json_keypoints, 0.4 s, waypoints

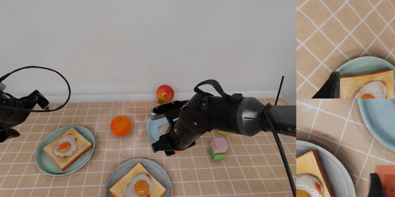R 307 -54 89, 28 10 -95, 39 -92 1, 33. L 370 358 137, 49 9 -87, 67 -67 31, 96. Camera 18 22 544, 73 -1 -68, -1 -100 1
{"right": {"points": [274.0, -66.3, 203.1, 297.2, -29.5, 88.2, 317.7, -77.9, 88.9]}, "left": {"points": [311.2, 347.7, 240.7, 409.0, 318.9, 154.8, 331.2, 397.1, 118.5]}}

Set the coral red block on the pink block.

{"right": {"points": [272.3, -179.0, 223.7, 306.4, -151.2, 109.6, 312.6, -198.2, 109.8]}, "left": {"points": [311.0, 347.7, 240.6, 409.1, 318.9, 154.8, 330.8, 397.5, 118.4]}}
